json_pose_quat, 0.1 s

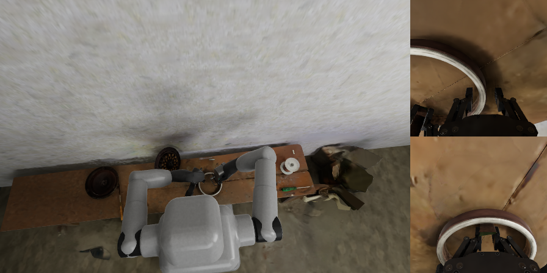R 294 -116 18, -4 8 -100, -89 -46 0, 17. L 315 -7 19, 11 -8 -99, 57 82 0, 34. Camera 43 -36 1393, 39 -3 -92, -10 -100 -1
{"right": {"position": [0.294, -0.116, 0.018], "rotation": [0.024, -0.853, 0.521, 0.038], "gripper": 0.017}, "left": {"position": [0.315, -0.007, 0.019], "rotation": [0.066, 0.296, 0.953, -0.020], "gripper": 0.034}}

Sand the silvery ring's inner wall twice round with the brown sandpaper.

{"right": {"position": [0.294, -0.116, 0.019], "rotation": [0.024, -0.853, 0.520, 0.038], "gripper": 0.000}, "left": {"position": [0.327, -0.015, 0.019], "rotation": [0.065, 0.375, 0.924, -0.024]}}
